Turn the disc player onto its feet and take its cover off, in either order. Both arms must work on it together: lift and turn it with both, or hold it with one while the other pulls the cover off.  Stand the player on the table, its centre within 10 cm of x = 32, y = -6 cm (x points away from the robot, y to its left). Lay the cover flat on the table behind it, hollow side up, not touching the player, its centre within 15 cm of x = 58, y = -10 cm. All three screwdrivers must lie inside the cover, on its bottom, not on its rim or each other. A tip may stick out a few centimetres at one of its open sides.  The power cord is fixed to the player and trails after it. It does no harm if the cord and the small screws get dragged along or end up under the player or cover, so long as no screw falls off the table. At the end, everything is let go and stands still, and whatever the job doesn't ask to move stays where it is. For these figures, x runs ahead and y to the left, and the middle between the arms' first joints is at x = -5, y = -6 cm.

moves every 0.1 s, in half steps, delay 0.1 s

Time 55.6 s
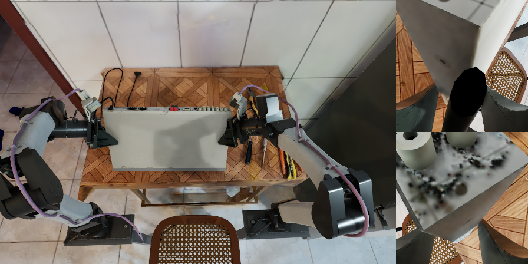C562 R526679341421557524555548568050 L431677339582550528554448434049

R479508534486492523490 L519516532485492471490
R480524544476492520490 L518524540475492472490
R482538546467492515490 L520532540467496475490
R482540544465492511490 L520538540462500480490
R482542542463492508490 L520540538458502484490
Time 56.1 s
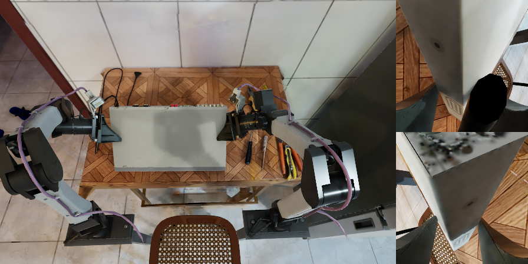C562 R526685348418555514553565555050 L431686347584548524553432449049

R480544540463490508490 L520542536459504488490
R480544544467490507490 L518542536459504490490
R479542548473490509490 L518540538463504490490
R478536546479490508490 L520536536469504491490
R480524542491490509490 L519524530481504490490
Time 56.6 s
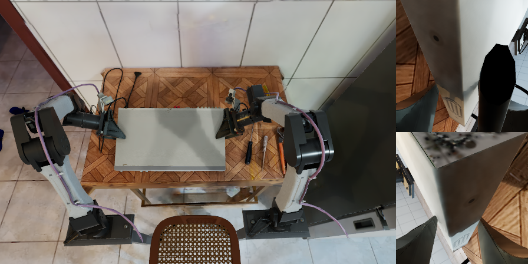C562 R526697352418557493554580525050 L431697351585552506552417477049

R480516540497490510490 L519518528487504489490
R480514540499492510490 L521516528489504489490
R480516540499492510490 L521518530491502489490
R480516540501492510490 L521516528493502489490
R480510538507492509490 L522510524499502488490
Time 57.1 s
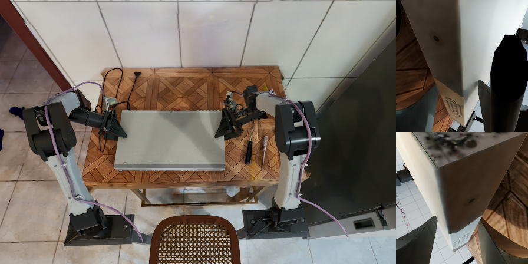C562 R525701354418555484554583511050 L431701352585552497552415492049

R482510538507492509490 L522512524499504488490
R482512538507492509490 L522514524497504488490
R482516538503492510490 L523518526493504489490
R481514536505494510490 L523516526495502488490
R481512534507494509490 L522516524501502486490
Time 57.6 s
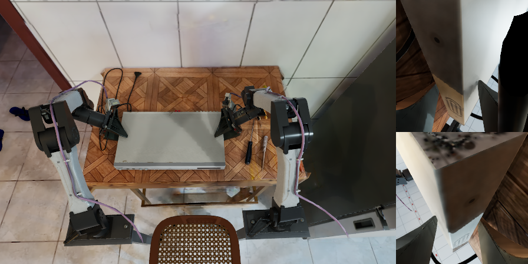C562 R525702355418554478554584505050 L430702353585552491552415500049

R483512528509496511490 L524514520503500486490
R482512524509496511490 L524514518505500485490
R482512522509496511490 L524514518505500485490
R482512524509496511490 L524514518505500485490
R482512524509496511490 L524514518507498485490
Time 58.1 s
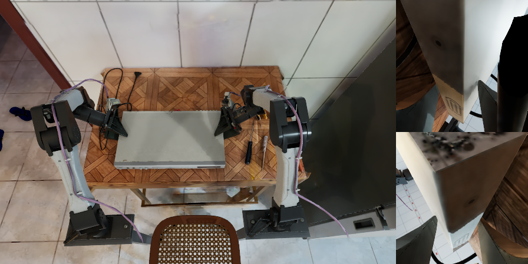C562 R525702356419554478554584506050 L430702354585552489552415501048

R482512524509496511490 L524514518507498485490
R482512524509496511490 L524514518507498485490
R493504511505498506514 L513502507501500492514
R504494500500500500507 L500490498498500498510
R510486499500500500523 L494484499500500498525
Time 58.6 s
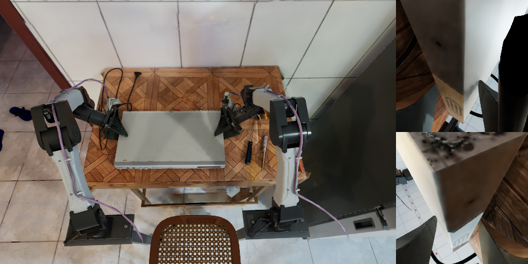C562 R525702356418554478554584506059 L431702354585552489552415502058

R516484502500500500516 L484482502502500496517
R523482508504502502523 L474480502506502497524
R530486515506502503514 L464484505508502499514
R524484504525506510508 L471486493527498493508
R521486490542510514500 L478490478543494488500
